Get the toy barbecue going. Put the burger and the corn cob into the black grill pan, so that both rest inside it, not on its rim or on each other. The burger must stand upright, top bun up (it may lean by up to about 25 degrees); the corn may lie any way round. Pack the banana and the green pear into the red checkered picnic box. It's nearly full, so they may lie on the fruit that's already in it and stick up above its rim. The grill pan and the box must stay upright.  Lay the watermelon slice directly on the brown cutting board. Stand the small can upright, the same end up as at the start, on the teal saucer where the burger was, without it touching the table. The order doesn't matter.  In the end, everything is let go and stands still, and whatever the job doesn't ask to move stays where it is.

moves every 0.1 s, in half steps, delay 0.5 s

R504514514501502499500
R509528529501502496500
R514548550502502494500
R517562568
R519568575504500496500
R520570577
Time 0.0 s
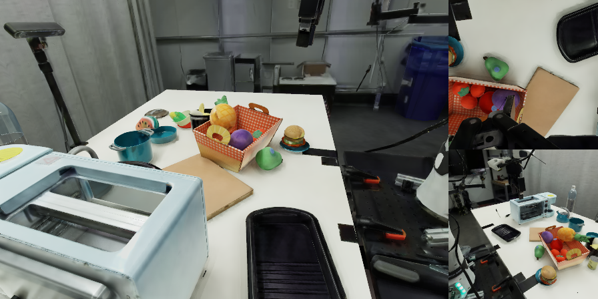C530 R537520378488599494463490408089e661447352

R520570577
R520570577504498498500
R515552559
R515552559
R516554563506498500500
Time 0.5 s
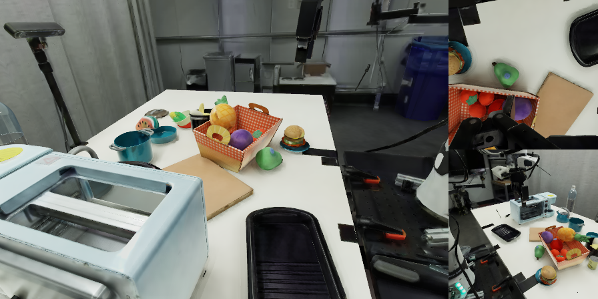C530 R539529386492599494460491409089e658446352

R520562571
R518550558
R516554560504498498500
R518556564
R518564573504498496500
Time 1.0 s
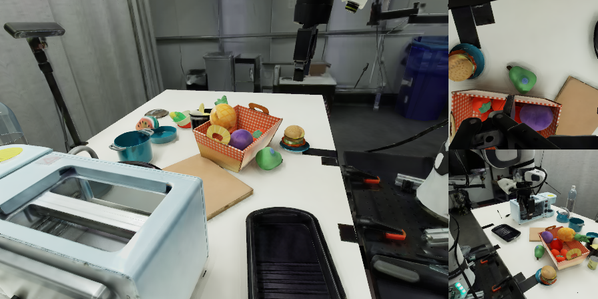C530 R542541396493600495459492409089e654445354

R516552560
R516554563
R515556567
R520562574505498497500
R518550561
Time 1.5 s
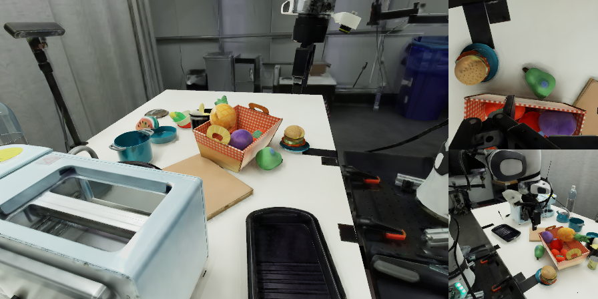C530 R545551406493600496458493409089e649443356

R519552563505498497500
R518554567
R520560577504498496500
R518548564
R515546564504498496500
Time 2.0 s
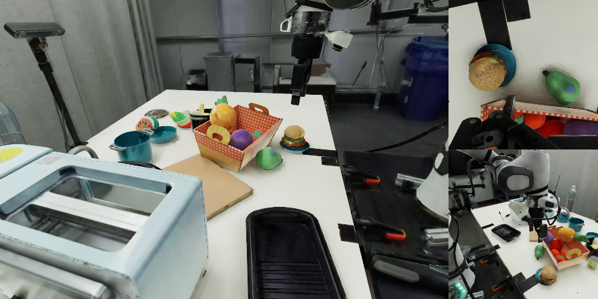C530 R549561417495600496457494410089e641441361

R511538563504496496500
R511534563505496497500
R511530560505496497500
R509526553
R504516541
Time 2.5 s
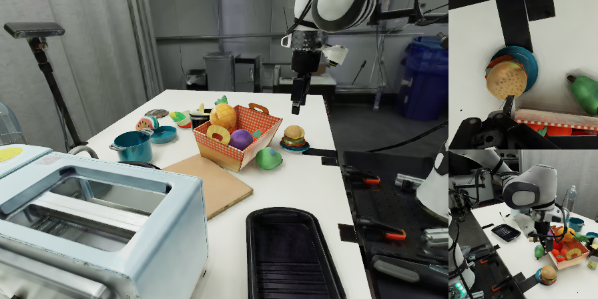C530 R552571426497600497456496410089e632441366

R502512537
R502508534501498499500
R503506535
R503506535
R503506535503498500500
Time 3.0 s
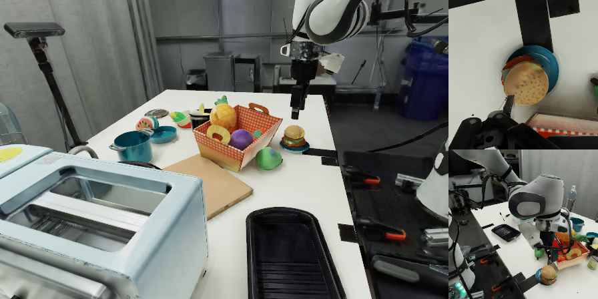C530 R554578433499600498456497410089e625441371

R503508532
R500506527
R500502521
R497498519
R498496517
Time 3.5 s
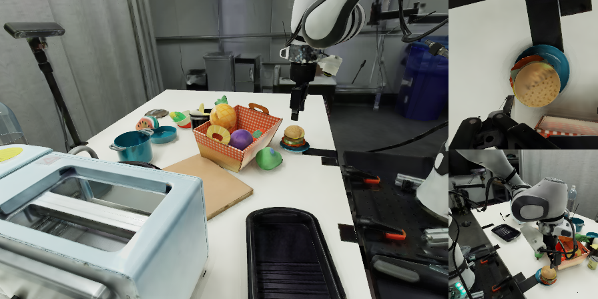C530 R555580437500600498456498410089e621441373

R497496516
R498496514
R499498513
R499500510
R499500504
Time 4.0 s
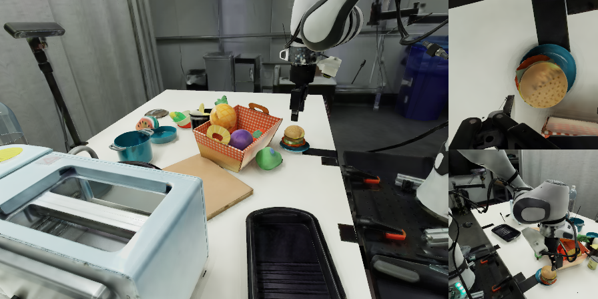C530 R556581439500600499456499410089e620442374

hold
hold
hold
hold
R497518497
